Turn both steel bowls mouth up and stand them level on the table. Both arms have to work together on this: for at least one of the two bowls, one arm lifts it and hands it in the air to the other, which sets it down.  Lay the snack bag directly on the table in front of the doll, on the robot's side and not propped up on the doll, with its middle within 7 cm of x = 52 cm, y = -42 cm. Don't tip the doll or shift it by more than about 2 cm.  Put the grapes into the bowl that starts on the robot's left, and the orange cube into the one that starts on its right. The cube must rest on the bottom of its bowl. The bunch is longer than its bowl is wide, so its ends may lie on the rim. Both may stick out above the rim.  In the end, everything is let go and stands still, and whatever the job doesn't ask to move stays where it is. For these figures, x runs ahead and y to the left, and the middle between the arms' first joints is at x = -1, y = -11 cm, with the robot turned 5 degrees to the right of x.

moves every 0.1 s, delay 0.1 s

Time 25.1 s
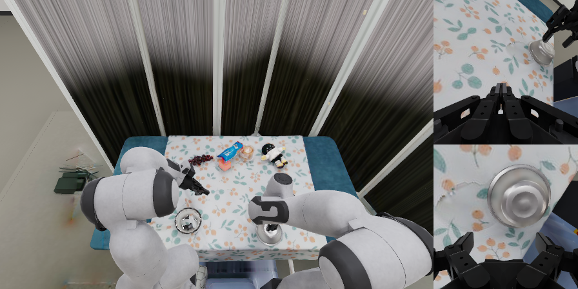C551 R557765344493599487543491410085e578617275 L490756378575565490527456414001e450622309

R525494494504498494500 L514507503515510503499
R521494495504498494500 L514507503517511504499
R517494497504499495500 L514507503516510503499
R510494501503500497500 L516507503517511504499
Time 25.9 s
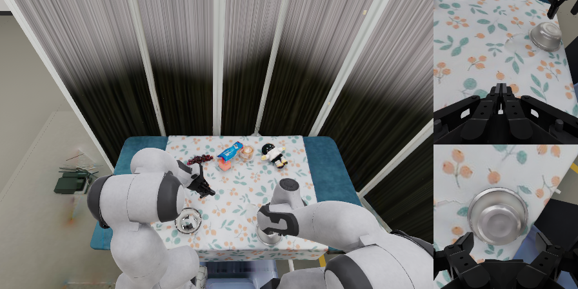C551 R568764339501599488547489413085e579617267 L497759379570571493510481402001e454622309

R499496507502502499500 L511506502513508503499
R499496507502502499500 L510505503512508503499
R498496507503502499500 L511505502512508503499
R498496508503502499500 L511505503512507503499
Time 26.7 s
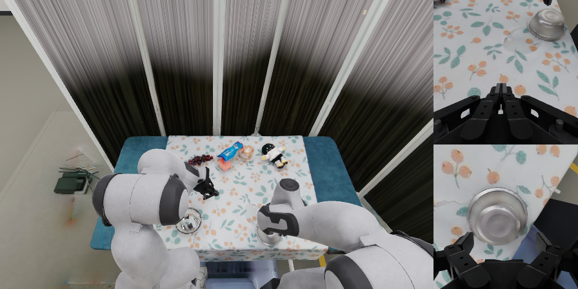C551 R568764339501599488547489412085e579617267 L502760379566575497499496400001e456622308

R498496508 L503502502504501501499
R498497507 L503502502504501501499
R499498506 L503502502503501501499
R499499505 L503502502503501501499
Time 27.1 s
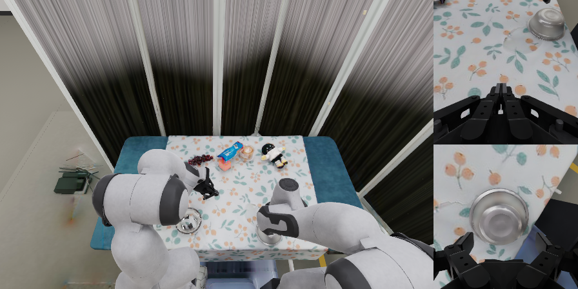C551 R568763340502599490546490412085e578617266 L502760379566575497499497400001e456622308

R500500504 L503502502503501501499
R499500504 L503502502503501501499
R499500504 L503502502503501501499
R499500504 L503502502503501501499
R499500504 L503502502503501501499
R499500504 L503502501
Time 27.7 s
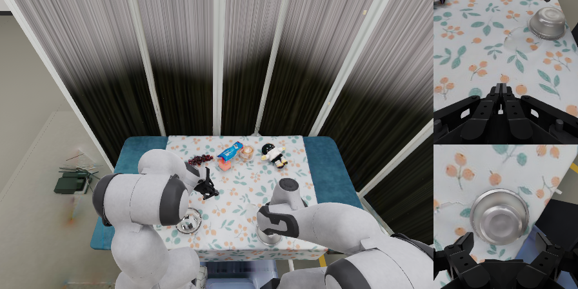C551 R568763340502599490546490412085e578617265 L502761379566575498498498400001e457622308

R499500504 L501502500
R499500503
R499500503
R500501502
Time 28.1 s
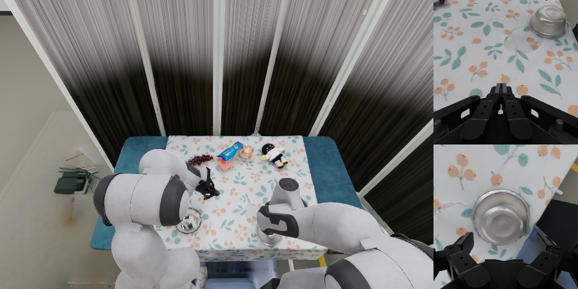C551 R567763341502600491546491412085e578617265 L502761379565576498498499400001e457622308

hold
hold
hold
R498512502499499501500
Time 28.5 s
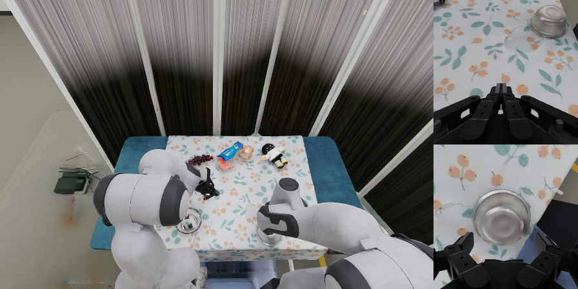C551 R568763341502600491546491411085e578617266 L502761379565576498498500400001e457622308

R497522503
R497532502497499501500
R497540500496499501500
R497540501496499501500
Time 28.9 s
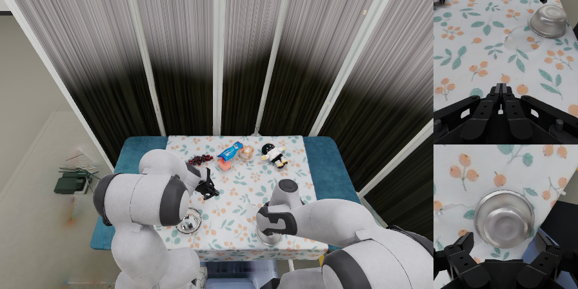C551 R567766342502600492546492411085e578617271 L502761379565576498498500400001e457622308

R498538503497499501500
R498533504
R498529504
R499524503
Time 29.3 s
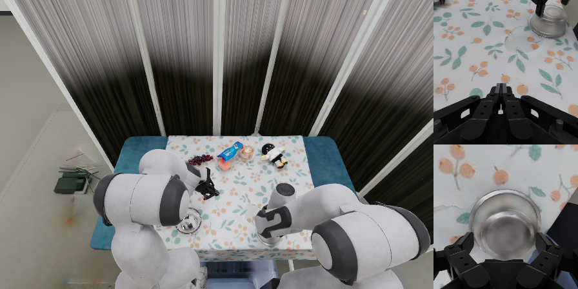C551 R567775342501600491547491412085e577618285 L502761379565576498498500400001e457622308

R499519502
R496514505
R493510510500500500500
R488509518502500501500
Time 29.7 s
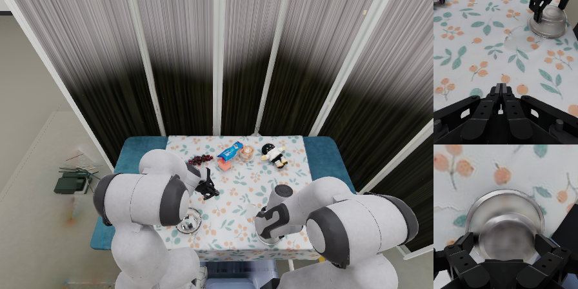C551 R566779342501599490547491412085e577620292 L502761379565576498498500400001e457622308

R484508524503500501500
R481508528503500501500
R480509530503501501500
R480510531503501501500
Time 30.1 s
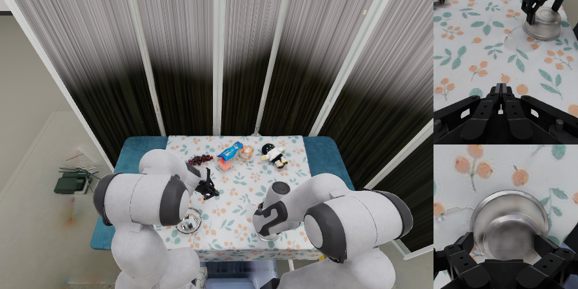C551 R563779349501600494547494412085e576620295 L502761379565576498498500400001e457622308

R481510532503501502500
R482511532503500501500
R483511532
R483512531
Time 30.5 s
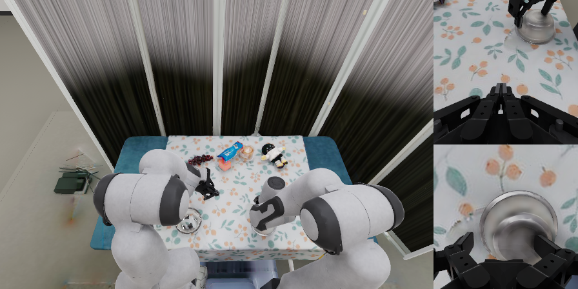C551 R558779358500600499547499412085e575622299 L502761379565576498498500400001e457622308

R483512531
R484512531
R485512531
R485511531
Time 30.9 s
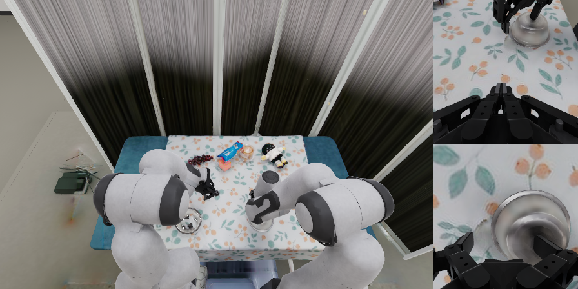C551 R553779367499600501547502412085e574624304 L502761379565576498498500400001e457622308

R485511531497501499500
R486511529497501498500
R487511527497500498500
R490511522497500498500
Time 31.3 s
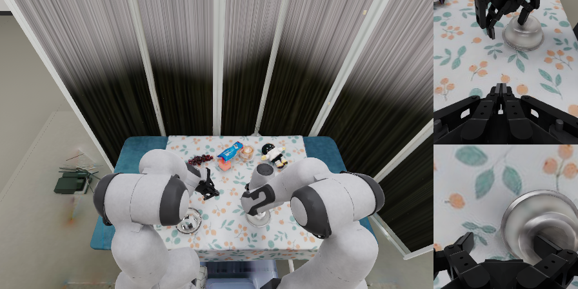C551 R548778376498600502547502412085e573627309 L502761379565576498498500400001e457622308

R493511517497500498500
R496510510497500499500
R499508505497500499500
R500501499
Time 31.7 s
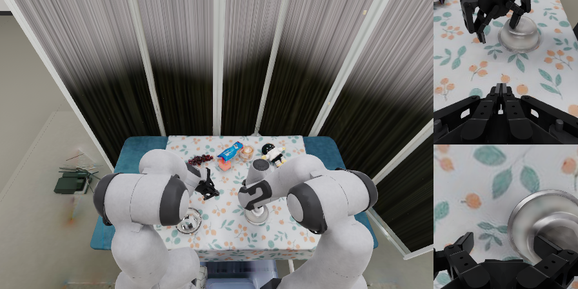C551 R546779381498600502547502412085e572628312 L502761379565576498498500400001e457622308

R501493495497500500500
R503485494497501500500
R506477493498502500500
R514475491497507499500
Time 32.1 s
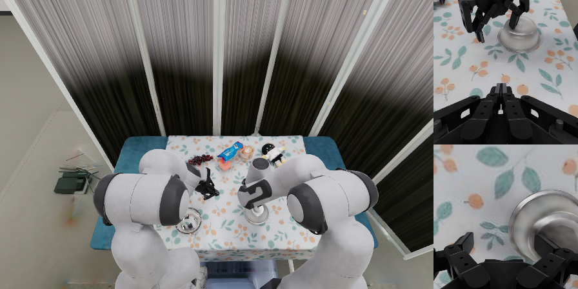C551 R546777382499600502547502412085e572628311 L502761379565576498498500400001e457622308

R521476489497512499500
R531482487498518499500
R538487485498522499500
R543491484498524498500 L509502500
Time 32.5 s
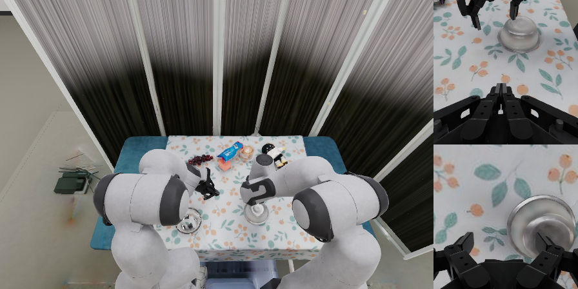C551 R551771382500600502537502407085e574625306 L502761379565576498498500400001e457622308

R544492484498525498500 L517505500
R540495485498523498460 L530509499
R535497487498521499460 L539512499
R527499488498516499460 L537512499
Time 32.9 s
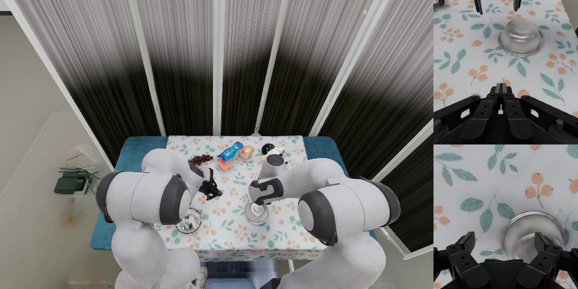C551 R563770381502600502514502401077e576623303 L507762379566576499498500400001e457622310

R519500489498512499460 L535512499
R513501490498508499460 L529511501
R510501490499506499460 L525510502
R509502491499504499470 L521508502
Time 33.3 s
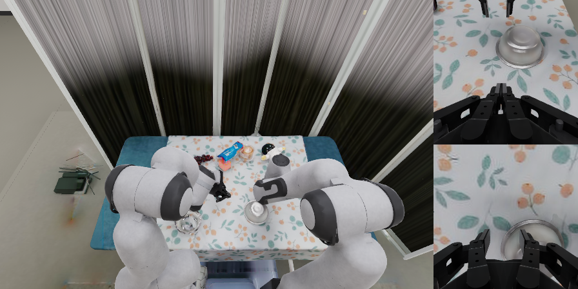C551 R568770380502600501501501400037e577623302 L518765378565576498498500400001e459624314

R509502491499503499480 L518507502
R507500492499502499490 L514506502
R506499493 L512505502
R505498493 L511504502
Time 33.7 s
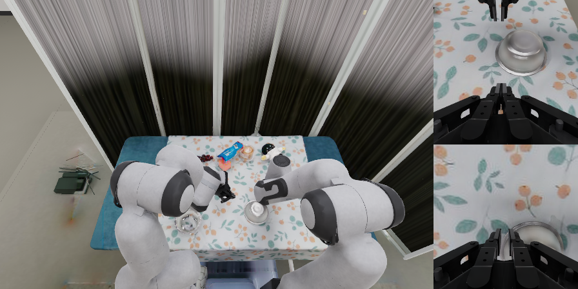C551 R569771379503600501499501400012e577623302 L523767378566575498498499400001e460626318

R505498492 L510504502
R505497492 L510503501
R505497492 L509503501
R505497492 L506502501
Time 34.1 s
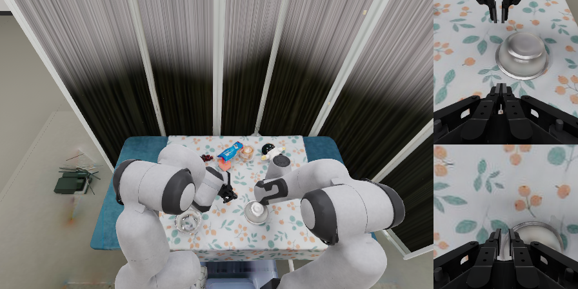C551 R569771379503600501499501400012e577623302 L526768378566575498498499400001e460627320

R505497492 L504501501
R505497492 L502501502
R504498493
R502498495
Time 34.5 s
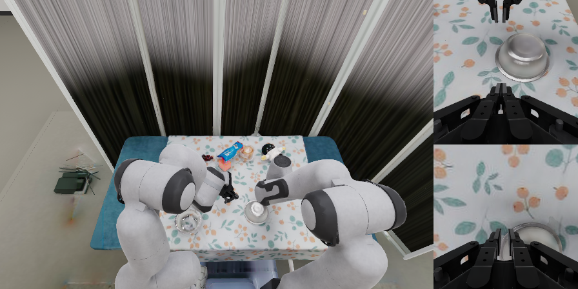C551 R570770379503600501498501400012e578623301 L527768378566575498498499400001e460628320

R500499496
R499499498
R498500498
R498500499
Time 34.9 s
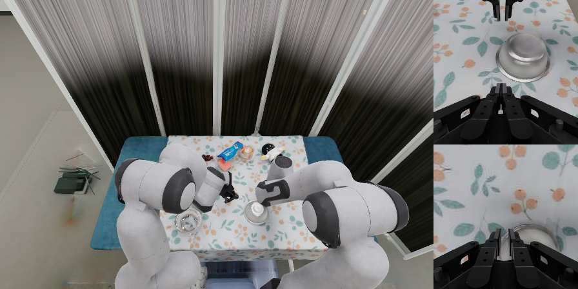C551 R571770378503600501498501400012e578622300 L527769379565576498498500400001e461628321

R498500499
hold
R498500499
R498500499
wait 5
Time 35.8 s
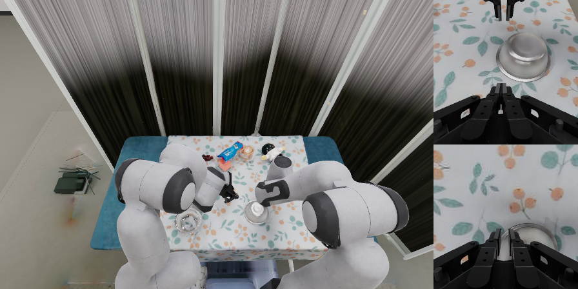C551 R570770377503600500498500400012e578622300 L527769379565576498498500400001e461628321

hold
R504500495 L503500493
R507500488 L507500486
R510500481 L510500479
R511500476 L510500474
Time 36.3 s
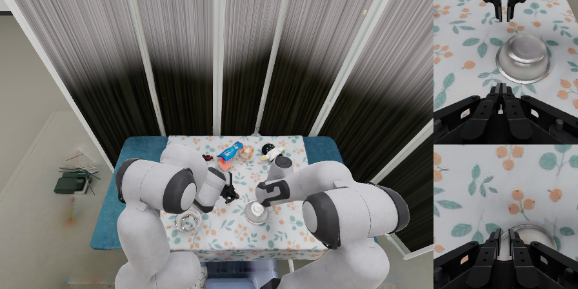C551 R571770376504600499498500400012e578622299 L529769378566575499498500400001e461628320

R511499477 L508499474
R510499480 L505498477
R508499486 L501497482
R507499490 L499496485
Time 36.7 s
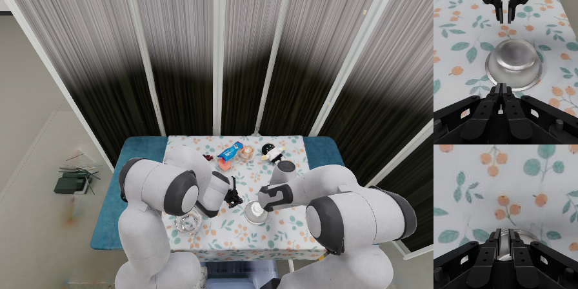C551 R573770370504600498496498400012e579621296 L533770372567575498498499400001e463627320

R507500492503498501500 L498495486
R508500492503498501500 L499495486
R509500492503498501500 L500495485
R509500492503498500500 L500496485
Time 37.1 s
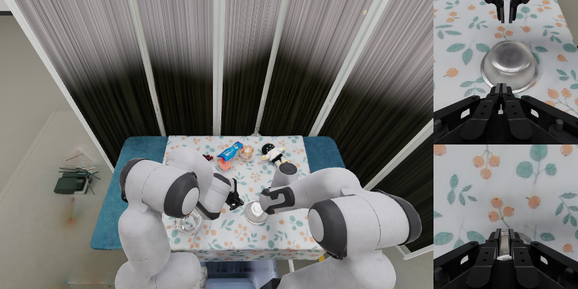C551 R574770367504600497496498400012e579620294 L534770370567574498498499400001e463627319

R508500494503498500500 L499496487
R506500497503498501500 L497496490
R504500499503498501500 L495496492
R504501501503498501500 L495496494
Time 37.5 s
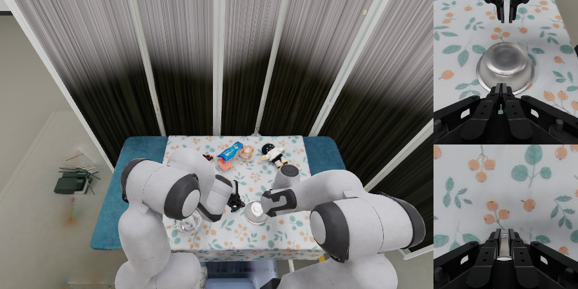C551 R576770365504600497496498400012e579620292 L535770368567575498498499400001e464627318

R504501501503498501500 L495496494
R504501501503498501500 L495496494
R504501501502498501500 L495496494
R504501501502498501500 L495496494
R504501502502498501500 L496496495
R504501502502498501500 L497496496
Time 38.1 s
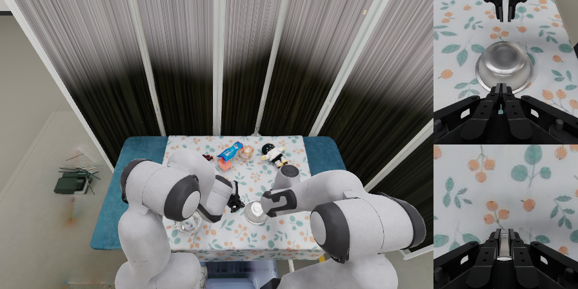C551 R576769365504600498496498400012e579619292 L534769367566575498498500400001e464626317

R504501502502498501500 L498497498
R504501502502498501500 L498499500
R504501502502498501500
R503501501
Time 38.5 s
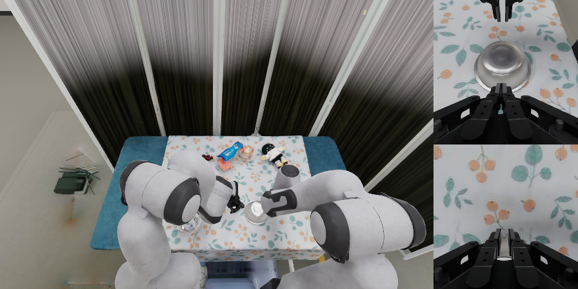C551 R576769365504600498497498400012e580619292 L534768366565576498497501400001e465625315

hold
hold
R498501499
R497501500
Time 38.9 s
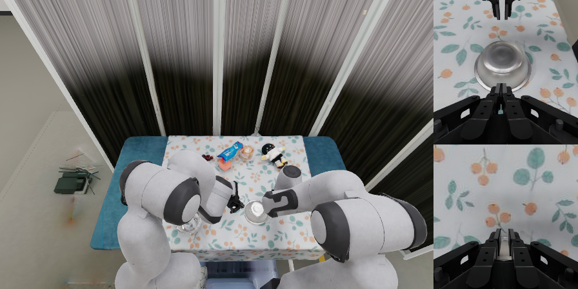C551 R577770365504600499498499400012e580619292 L533768366565576499497501400001e465625315

R497500500
R498500500
hold
hold
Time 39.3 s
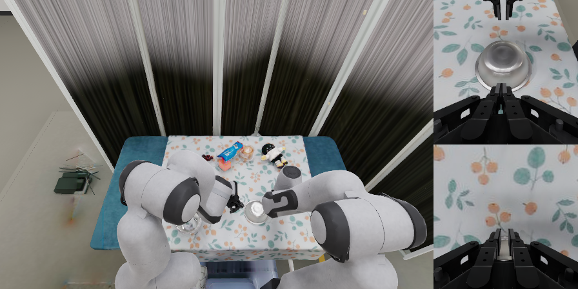C551 R577770365504600499498500400012e580619292 L533768366565576499498500400001e464625315

hold
hold
R498515503500501498500 L504513503499499499499
R498529506500502496500 L508525506498499498499
R499531506499502495500 L508526508
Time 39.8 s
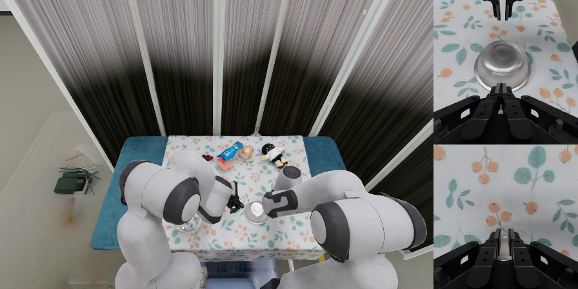C551 R577770365504600500498500400012e580620293 L533769366565576498498499400001e464626316

R499535505498502495500 L508530509
R500534506499501496500 L507532510
R501530508499501497500 L506530509
R501527508 L506527507
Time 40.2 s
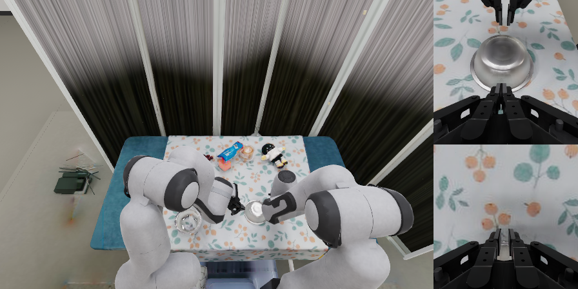C551 R576777364507600500498500400012e579622300 L535776366567574497499497400001e463630325

R500522508499501500500 L506523507
R499519508 L506519507503501501499
R498517508500501501500 L505514507503501501499
R498515507 L504512507503501501499
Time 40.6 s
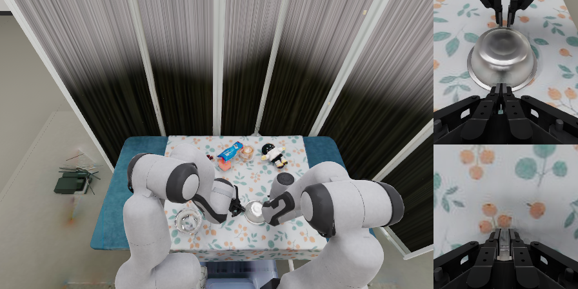C551 R576782365506600500498500400012e579625306 L536781366567574497500496400001e463635331

R498515507499502502500 L503509506503501501499
R498514506 L502507506503501502499
R498514507499501502500 L503506506503501502499
R498514507499500502500 L505505506503501501499
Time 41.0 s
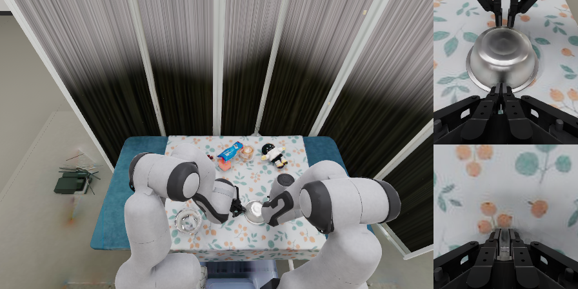C551 R575784365504600500497500400012e579626308 L537782366567574497500497400001e463636332

R499514506 L508505505503501501499
R499515506 L510505505
R499515506 L512506504
R499516506 L513506504
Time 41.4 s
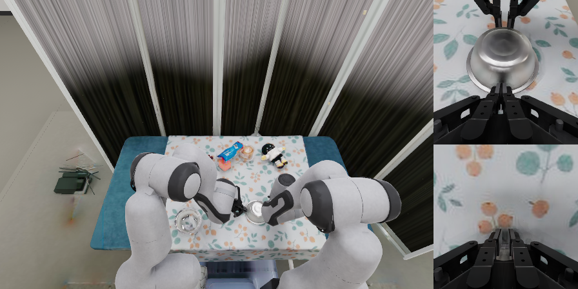C551 R575784365503600500497500400012e580626308 L539781366567574498500497400001e464636332

R499516506 L513505504
R499516505 L515505504501501501499
R499516505 L515504504
R500514504 L516503502
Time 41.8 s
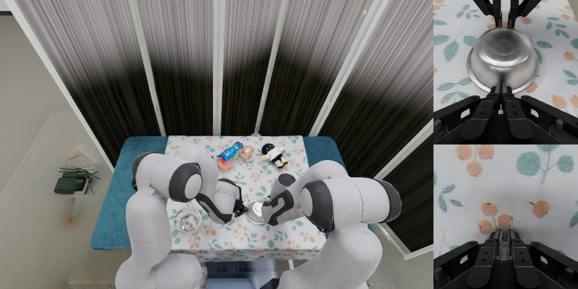C551 R575784365503600500497501400012e580626308 L540781366566575498500498400001e465636332

R501513502 L517501500501502501499
R502511500499499500500 L517499498
R503510499 L517498497502502501499
R500500500500500500500 L500500500500500500499
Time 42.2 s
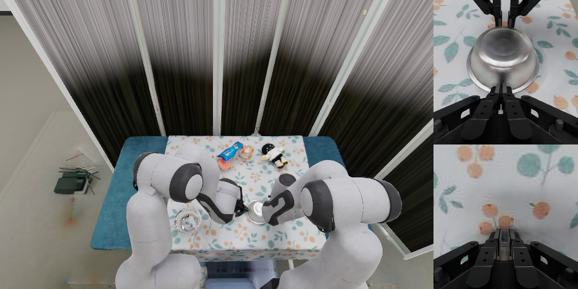C551 R576784365503600501497501400012e580626308 L540781367566576498499499400001e465636332

R500500500 L500500500
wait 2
R499503499 L502500500501501500499
R499506499 L505499499
R499508498499499500500 L508499499
R499509498 L509499499502502499499
